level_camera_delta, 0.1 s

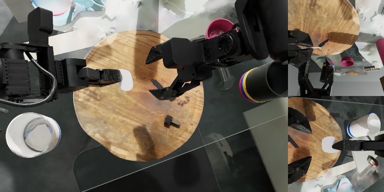R 118 710 136, -52 85 -8, -14 1 99, 64. L 43 697 128, 76 64 11, 64 -77 9, 2. Camera 867, 15 98 12, 99 -15 0

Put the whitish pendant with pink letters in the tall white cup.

R499495501501500498499 L492494500500500500498
